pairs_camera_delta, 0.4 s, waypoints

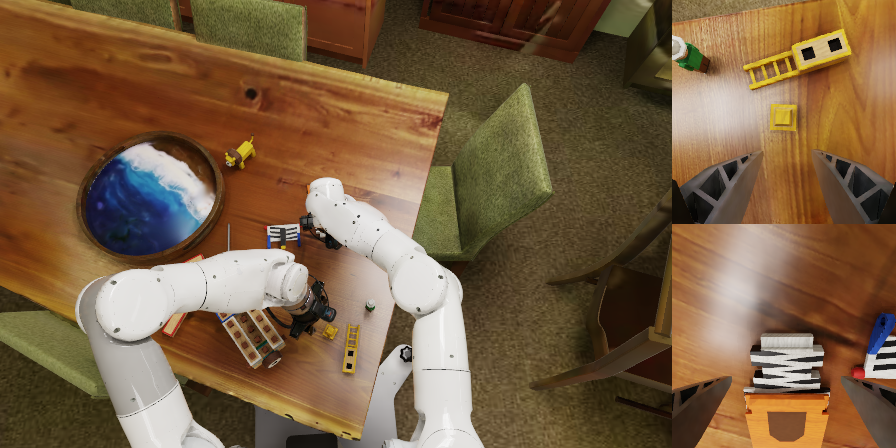R -22 3 1338, -2 17 99, -99 12 -4, 81. L -48 244 1192, 25 48 84, -42 84 -36, 37. Camera 1285, -1 -41 -91

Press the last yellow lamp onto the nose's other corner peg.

R: position x=+0 y=+0 z=+0 grip=+1 | L: position x=+22 y=+9 z=+14 rotation rx=-0.5 ry=+1.1 rz=+2.9 grip=+1
